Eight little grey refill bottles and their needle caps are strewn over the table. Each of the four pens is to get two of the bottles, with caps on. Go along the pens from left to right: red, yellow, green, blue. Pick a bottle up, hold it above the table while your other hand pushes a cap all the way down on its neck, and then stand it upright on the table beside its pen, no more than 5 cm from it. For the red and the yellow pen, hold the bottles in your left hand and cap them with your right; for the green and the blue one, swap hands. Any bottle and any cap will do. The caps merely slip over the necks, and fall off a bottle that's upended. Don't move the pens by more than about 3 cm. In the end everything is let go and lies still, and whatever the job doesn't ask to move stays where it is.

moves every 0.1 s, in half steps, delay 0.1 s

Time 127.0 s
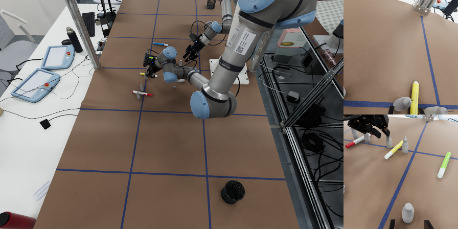C555 R523739540433570478472504596047 L457738502449579533507466594039

R501504502506498501500 L498494501502494496500
L498494501
L498496501
L498496501
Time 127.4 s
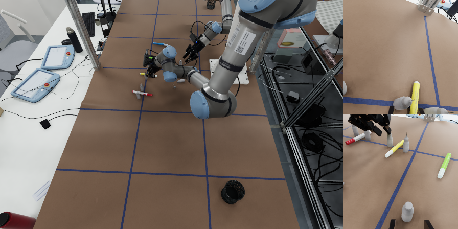C555 R523740540432571479471500596047 L457738502450580532503465593039

L498496501
L498496501
L500498500
L504500499503496498500
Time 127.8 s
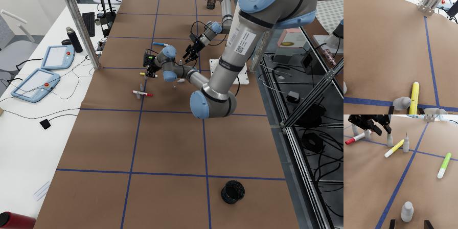C555 R523740540432571479471500596047 L457737502450580532503464593039

L510504497504490492500
L520508493507482485500
L529514489509474479500
L537518486511464475500
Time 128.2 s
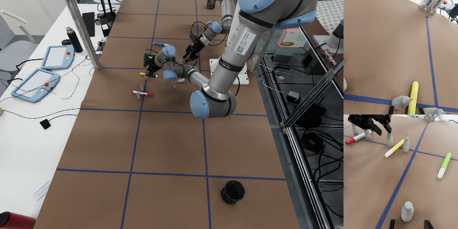C555 R524740540432571479471500596047 L457737502451581532499462593039

L547520483514456468500
L555522480514448465500
L564522479515442459500
L570522474514436458500
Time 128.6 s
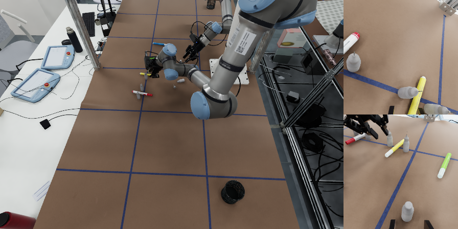C555 R524740540432571479471500596047 L462739500456585529478459588039

L575520471514430455500
L580520467513424453500
L584518466512418455500
L588516464509414454500
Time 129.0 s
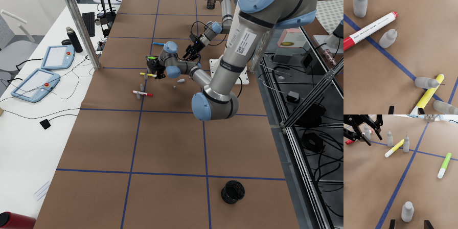C555 R524740540432571479471500596047 L470741497464591523447460575039

L589512463507412455500
L591508459506410457500
L591506459504410458500
L590502457501410460500
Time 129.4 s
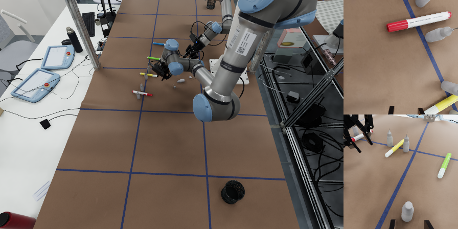C555 R524740540432571479471500596047 L480742493475596515417471548039

L588500459499412464500
L587498460495414466500
L582496460495418469500
L578496464493424473500
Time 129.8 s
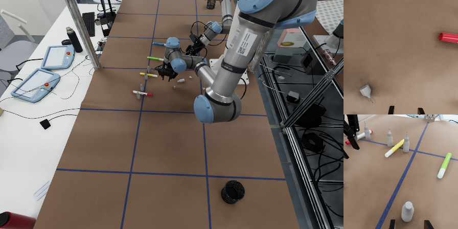C555 R524740540432571479471500596047 L490741488486599508402485514039

L570496467492432476500
L562494470492440479500
L553496474493448483500
L544496478495458486500
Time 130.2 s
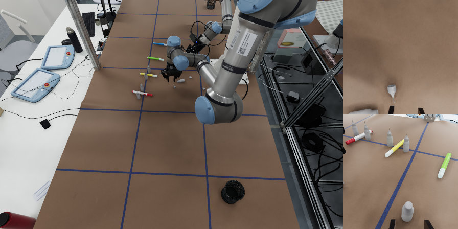C555 R524740540432571479471500596047 L499740485495600503401495485039

L533498484496470491500
L522500489497482492500
L514502492498490497500
L509504496
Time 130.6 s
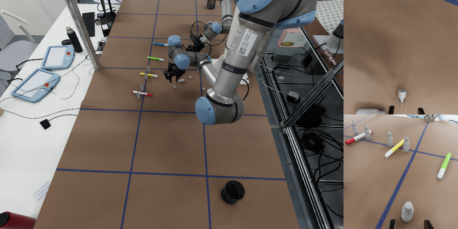C555 R524740540432571479471500596047 L502739483499600501404499471039

L506504495
L505504496
L505504496
L503504498
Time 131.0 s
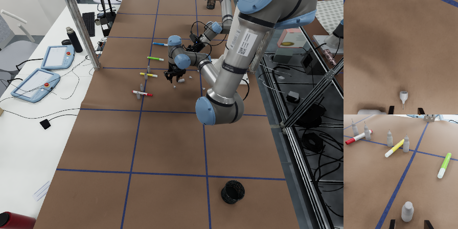C555 R524740540432571479471500596047 L503739482500600500405500469039

hold
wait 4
R493506497 L498508501
R486512495 L498516501
R483518493 L500526500
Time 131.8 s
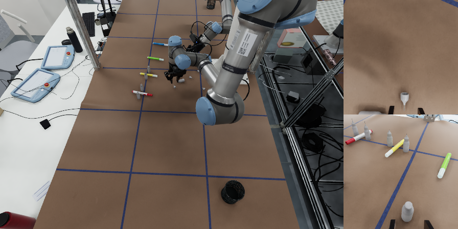C555 R523740540432571479471500596047 L504740482500600500405500469039

R479522491 L500530500
R476524490 L501534502
R474526491 L500534500
R474526491 L500536500
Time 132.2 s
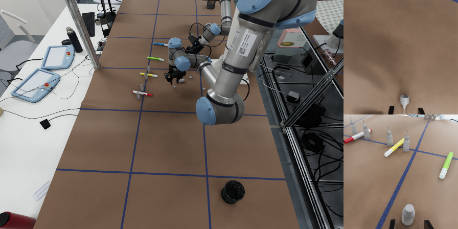C555 R521743539432571479471500596047 L504743482500600500405500469039

R474526491 L501536502
R476524490 L501534502
R477522492 L501532502
R480520492 L500528503
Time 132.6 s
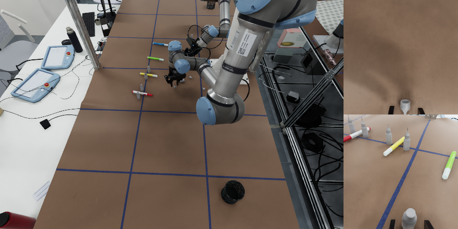C555 R518746538432571479471500596047 L504748482500600500405500469039

R484516494 L500524503
R486512495 L500518503
R490510497 L500514503
R493506497500500500460 L500508503500498500461
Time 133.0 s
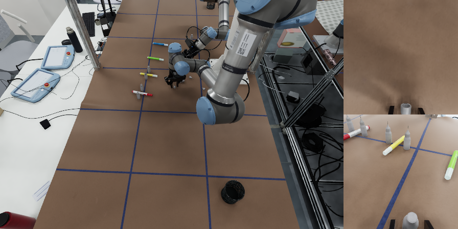C555 R516748537432571479471500596047 L504751482500600500405500469039

R496504498500500500460 L500506503500498500461
R496502498500500500460 L501502502500498500461
hold
R499500498500498500460 L501500502500500500474
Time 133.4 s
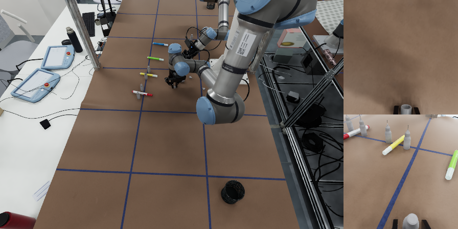C555 R515748537432571480471500596032 L504752482500600500405500469021

R499500498500498500475 L500500500500500500485
R500500500500500500480 L498500501500500500485
R500500500500500500480 L500500500500500500485
R500496500500500500480 L500496500
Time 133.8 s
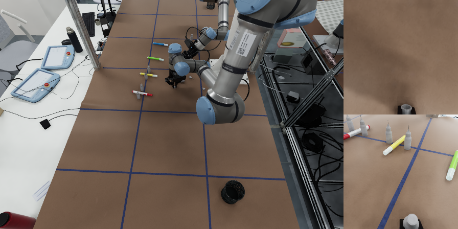C555 R515748537432571479471500596020 L504752482500600500405500469015

R500492500 L500492500
R500484500 L500482500
R500474500 L500474500
R501470502 L499468498
R501466502 L498464497
R501464502 L498462497
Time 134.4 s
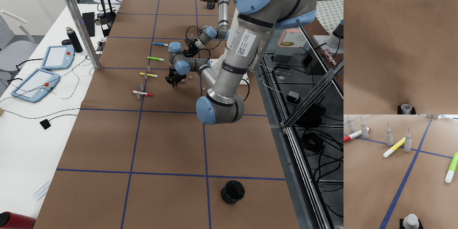C555 R515746537432571479471500596020 L504749483500600500405500469015

R501462502 L498462497
R501462502 L498462497
R501462502 L498462497
R500470500 L498470497
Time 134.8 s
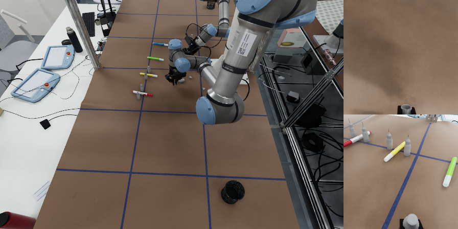C555 R515742537432571479471500596020 L504745483500600500405500469015

R500480500 L499478496
R500488500 L499488496
R500494503 L499492496
R500496503 L498496497
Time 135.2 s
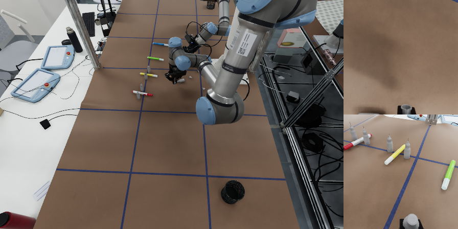C555 R515739537432571479471500596020 L504742483500600500405500469015

L498498497
hold
hold
hold
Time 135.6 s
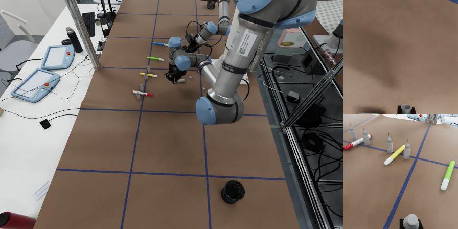C555 R515739537433571479471500596020 L504742482500600500405500469015

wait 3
R500494493500490497490 L505492506508502501490
R499486488501478494490 L507486513518502504490
R499482478501468492490 L511478519525504507490
R497480472501462492490 L512474523530504508490
R498480467501458492490 L513470525533506511490
R496482464500456493490 L516470526534506510490
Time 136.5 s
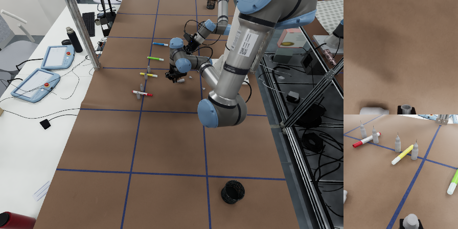C555 R515737535437573472460500592020 L504740484497600509405500470015

R496484461500456493490 L516470526535506512490
R496486461498454494490 L516470526535506512490
R496490461498454494490 L517470527535506512490
R495490459496454495490 L517468527535506512490
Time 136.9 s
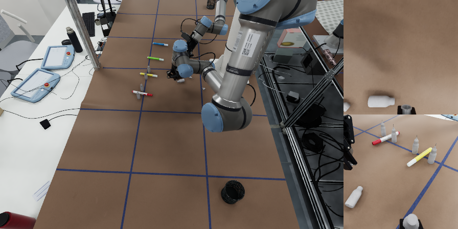C555 R515735531446575462444502583020 L506736487493597523404500472015

R495490459496454495490 L517468527535506512490
R497490458495454496490 L517468527534504513490
R497490458495454496490 L516468526534504513490
R497490458494454499490 L516468526534504513490
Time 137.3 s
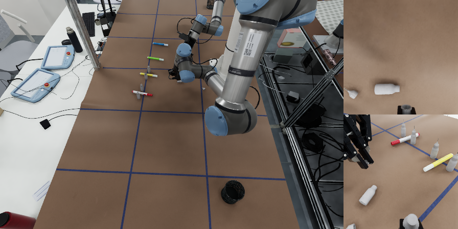C555 R514734526456575451429505571020 L508732490489592537403499474015

R497490458494454499490 L516468526535504514490
R497492458493456500490 L516468526535506514490
R498492460493456500490 L516470526535504514490
R496492461490456500490 L516470526534504513490
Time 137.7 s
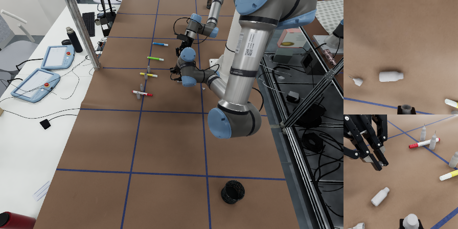C555 R514733521467574442417507556020 L509728493484585550403497476015

R496490461488456501490 L516470526534504513490
R496490461488456501490 L515470524534504513490
R498490460488456504490 L516470523534504513490
R498490460488456504490 L516470523535504514490
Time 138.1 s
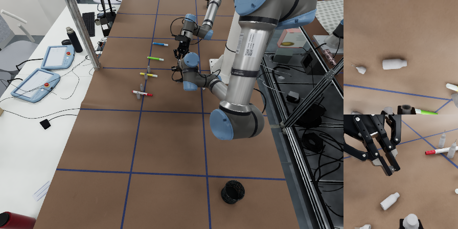C555 R513732516478572434408509539020 L511724496481576562403494477015

R498490460486456505490 L516470523535504514490
R498488460485456503490 L516470523535504514490
R498488460484456504490 L516470523535504514490
R498488462484458504490 L516472523532504514490
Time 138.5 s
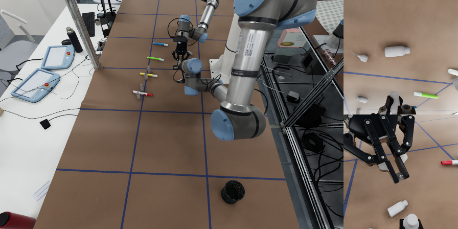C555 R513730511490568427403509521020 L512720499478565573403492478015

R498490470488468504490 L513478518525502511490
R497490472488470504490 L512480516524502510490
R499490474488472504490 L510480517523502511490
R500490476488474504490 L510480517521502509490
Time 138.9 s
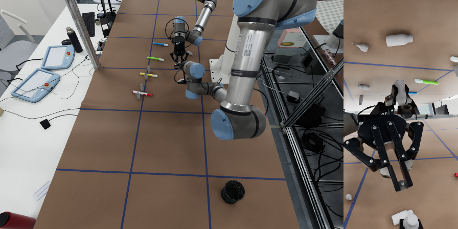C555 R513729507501563422401508506020 L514717501476554580403489478015

R500490476488474504490 L510480517521502509490
R501490477488476504490 L509482516520502508490
R500490480488478504490 L511482515519502509490
R500490480490480503490 L509484513517502507490
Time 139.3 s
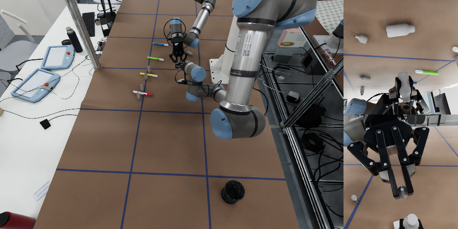C555 R513728505508559420400507495020 L515715503474546585403488477015

R501488477486476505490 L512482516521502509490
R501484474484472504490 L511478519525502511490
R502480472480466507490 L514474522528502512490
R503476470477464506490 L514472522531502515490
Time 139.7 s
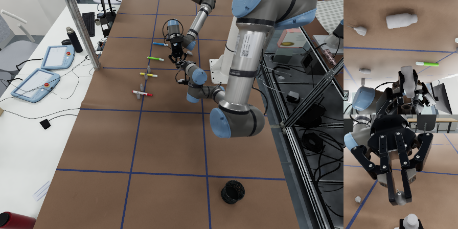C555 R513727502515555418401505485020 L516712504473537589404486477015

R504480478482472506490 L513478518524502510490
R502486486488480504490 L509484513517500507490
R501490492492490503490 L506492508511500505490
R500496497497494502490 L504496505
